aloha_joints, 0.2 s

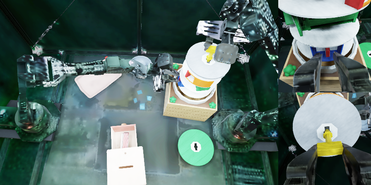R joints -38 -8 -28 1 126 -115, 158 -250 422, -1 -1 -100, 18 98 -2, 42. L joints 20 27 -9 100 -19 -93, 156 -169 226, -1 -94 -35, -100 1 -1, 20. Camera -232 -27 927, 41 2 -91, 5 -100 1
[0.353, 0.472, -0.155, 1.741, -0.337, -1.616, 0.32, -0.655, -0.134, -0.489, 0.025, 2.192, -2.001, 0.67]

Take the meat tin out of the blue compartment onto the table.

[0.351, 0.472, -0.161, 1.747, -0.331, -1.625, 0.33, -0.655, -0.134, -0.489, 0.025, 2.192, -2.001, 0.00]
